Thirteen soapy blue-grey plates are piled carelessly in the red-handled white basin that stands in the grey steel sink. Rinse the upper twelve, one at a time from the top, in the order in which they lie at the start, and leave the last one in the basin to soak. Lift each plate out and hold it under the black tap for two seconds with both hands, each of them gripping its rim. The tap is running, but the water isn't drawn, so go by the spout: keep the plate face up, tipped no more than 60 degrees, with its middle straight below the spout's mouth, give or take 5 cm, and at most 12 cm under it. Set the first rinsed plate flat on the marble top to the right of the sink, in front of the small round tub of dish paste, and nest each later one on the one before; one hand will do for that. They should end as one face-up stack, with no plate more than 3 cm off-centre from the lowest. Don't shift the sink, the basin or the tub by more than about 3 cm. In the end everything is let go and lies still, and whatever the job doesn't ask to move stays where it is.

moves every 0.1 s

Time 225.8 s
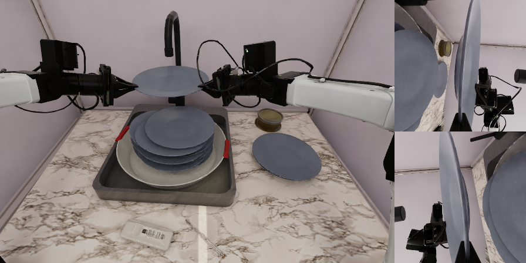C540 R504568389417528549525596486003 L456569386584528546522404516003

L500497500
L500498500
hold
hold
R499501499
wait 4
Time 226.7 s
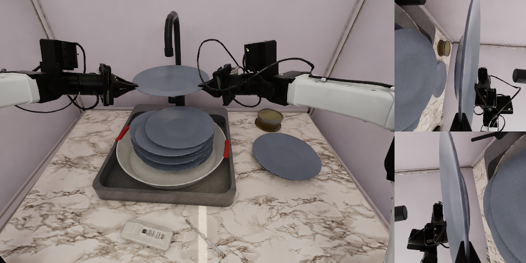C540 R504568389417528549524596486003 L456568386585527546522404516003

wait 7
L499499500500500500536
L499499500500500500536
L494500501500498502528
R500497504505501499498 L488510504496494505500
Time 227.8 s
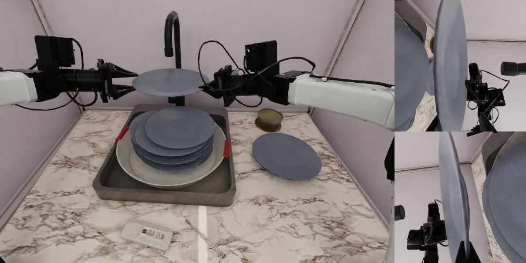C540 R504569388416529546523595481003 L457564385587522544519402512038

R506498503505503499497 L477505504496492507500
R512498501505504499497 L467499503496489510500
R528501496505506498497 L461497503496488511500
R544503491503509497497 L459499504496487512500
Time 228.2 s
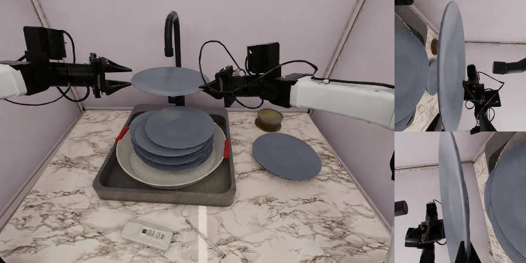C540 R506571386416529545524595482003 L452556384585522548520402509038

R564506484502512496497 L465506506496488511500
R578488485507515501497 L476531505488490511500
R586459485515517505497 L485559509479491510500
R587437486522517508497 L489573512475492509500
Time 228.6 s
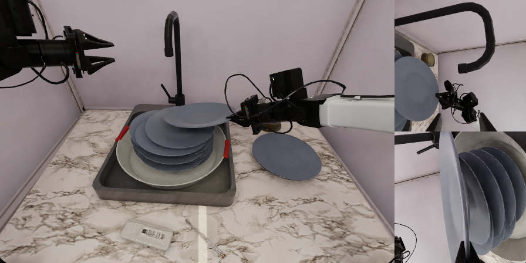C540 R530588376426547548531588463003 L446543383582516554521402496038

R584431487525515509497 L491572512476493508500
R581440486524514508497 L492570512477493508500
R580453485521513506497 L492570512477493508500
R578463483518512505497 L492570512477493508500
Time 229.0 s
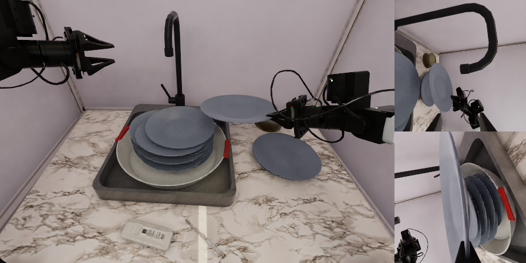C540 R558582370435541564523591465003 L446544383582517555522403497038

R577468480517510504497 L493568511477494507500
R577473478516509503497 L494563509478495506500
R574486477515508501497 L496548503481496505500
R570498478513507500497 L497527497487498503500
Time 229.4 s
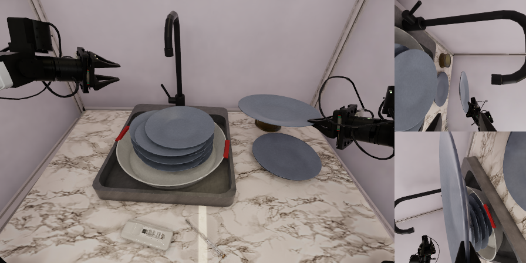C540 R585582363446537576515593466003 L444559387578530556528405513038

R557520482512505499497 L498510493492499501500
R546536486511503498497 L500502493495500500500
R526550494511500497497 L500499494
R513553504513497495497 L501496495
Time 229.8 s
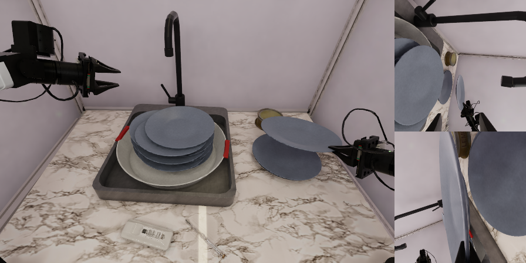C540 R601603355454541578509590458003 L444562386577535554529406519038

R506549513515496494497 L501493496
R506541517518497494497 L501491497
R506524519521498493497 L501491498
R507510521523498492497 L501491498
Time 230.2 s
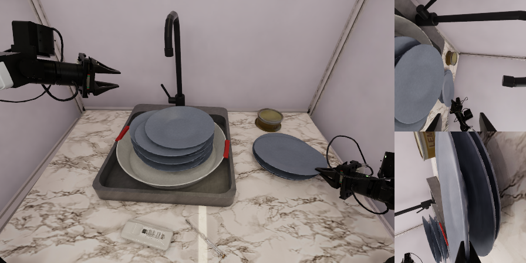C540 R600624355451541577512590459003 L444563386577535554529406520038

R508505517518500494497 L501492498
R507505512513501496497 L501493499
R506502508510502497497 L501496500
R505501506507502498497 L500497501
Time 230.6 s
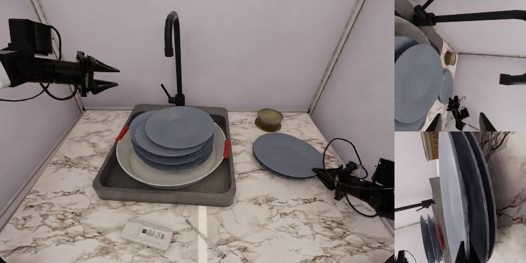C540 R601628358451535580515593468003 L444561385577534554528406519038

R505498504505502499497 L500498501
R505497504504503499497 L501498501
R505497503503503499497 L501498501
R505497503503503499497 L501498501
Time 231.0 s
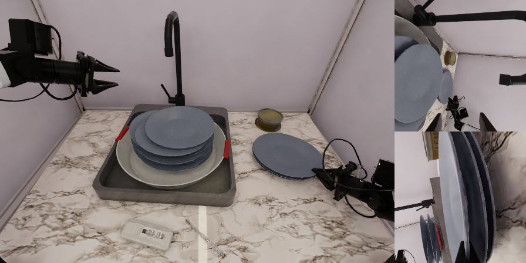C540 R601628358451535580516594469003 L444561385577534554528406519038

R505497503503503499497 L500498501
R505497503503503499497 L501498501
R505496503503503499497
R505496503503502499497
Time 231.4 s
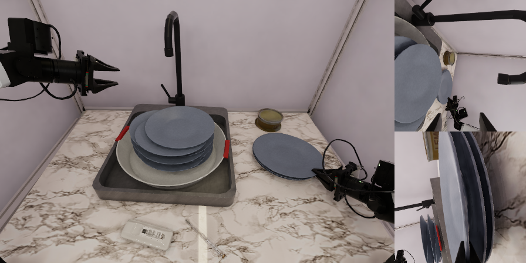C540 R601628358452534581516594470003 L444560385577533554528406518038

R504496504503502499497
R504496504
R502496503 L500502501
R501496502 L500502501
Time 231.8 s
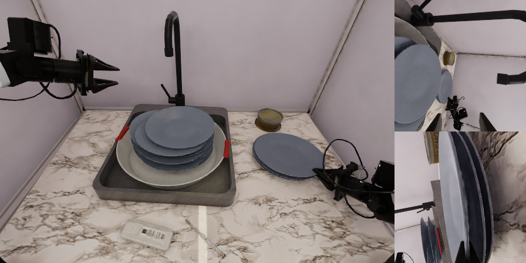C540 R602628358453534582516594470003 L444560385577533555528406518038

R500496501 L500502501
R500496501 L500502501
R499497501
R499497501
R499497501
R499497500
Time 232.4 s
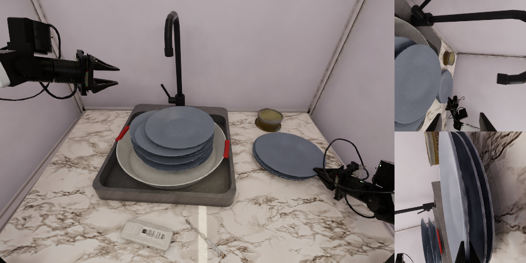C540 R603628359454533582516594471003 L444560385577533554528406518038

R499498500
R498498500
R498498500
R498498500
R498498500
R499498500
R499498500
R498498500
R499498500
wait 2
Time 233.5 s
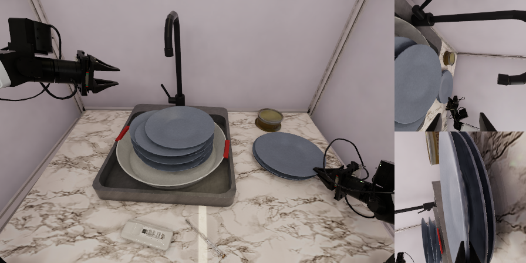C540 R602628359453533582516594471003 L444561385577533554528406518038

hold
hold
hold
hold
R500499500500500500522
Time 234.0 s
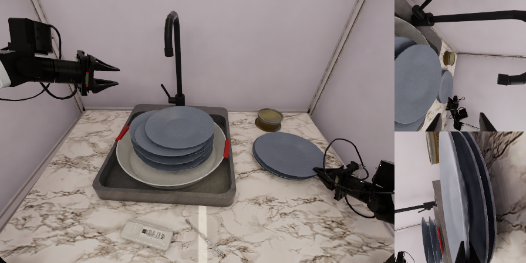C540 R602627359453533582516595471004 L444561385577533554528406518038

R500499500500500500522
R501500501497500499518
R502506500493502498500
R502508501485503495500
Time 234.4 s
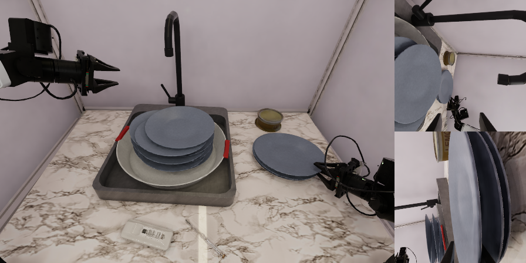C540 R602624359451531582517595474023 L444561385577533554528406518038

R502509501480503491500
R503511500471503486500
R501516497464503483500
R502525488461504483500
